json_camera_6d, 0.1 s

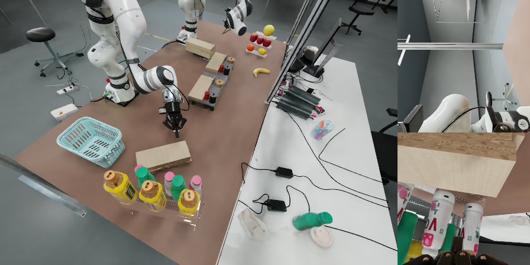R -110 15 819, 16 98 -8, 91 -11 41, 0. L 229 -1023 1409, -29 -76 58, -5 62 78, 74. Camera 874, 7 -59 -81
{"right": {"position": [-0.110, 0.015, 0.819], "rotation": [-0.390, 0.142, 0.910, 0.907, -0.112, 0.407], "gripper": 0.000}, "left": {"position": [0.229, -1.023, 1.409], "rotation": [0.957, -0.192, 0.220, -0.055, 0.622, 0.781], "gripper": 0.074}}

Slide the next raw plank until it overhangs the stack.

{"right": {"position": [-0.126, 0.068, 0.804], "rotation": [-0.278, 0.017, 0.960, 0.956, -0.098, 0.278], "gripper": 0.000}, "left": {"position": [0.229, -1.023, 1.409], "rotation": [0.956, -0.192, 0.220, -0.055, 0.621, 0.782], "gripper": 0.074}}
